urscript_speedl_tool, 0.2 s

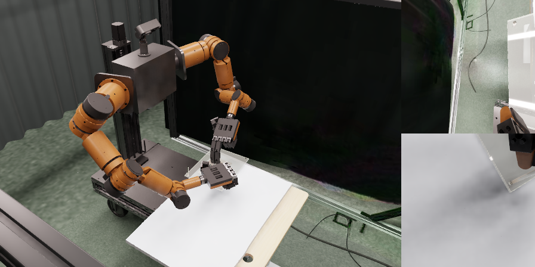R 121 1299 1441, 7 95 29, -97 0 24, 34, tips -95 -77 146, -92 -110 148, -69 -128 146, -37 -90 43, -19 -109 34. L 133 1281 1744, 16 91 39, 25 35 -90, 151, tips -95 46 167, -183 208 115, -159 231 111, -37 91 43, -18 109 35. Camera 1351, 0 56 83, 100 0 0

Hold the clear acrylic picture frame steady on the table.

speedl(in_tool([0.001, 0.003, 0.008, 0.00, 0.00, 0.00]), a=5) # right
rq_move(199) # right
set_thumb([0.000, 0.000, 0.000]) # right
set_index([0.000, 0.000, 0.000]) # right
set_middle([0.000, 0.000, 0.000]) # right
set_ring([0.000, 0.000, 0.000]) # right
set_little([0.000, 0.000, 0.000]) # right
speedl(in_tool([-0.006, 0.010, 0.014, 0.00, 0.00, 0.00]), a=5) # left
rq_move(0) # left
set_thumb([0.000, 0.000, 0.000]) # left
set_index([0.000, 0.000, 0.000]) # left
set_middle([0.000, 0.000, 0.000]) # left
set_ring([0.000, 0.000, 0.000]) # left
set_little([0.000, 0.000, 0.000]) # left
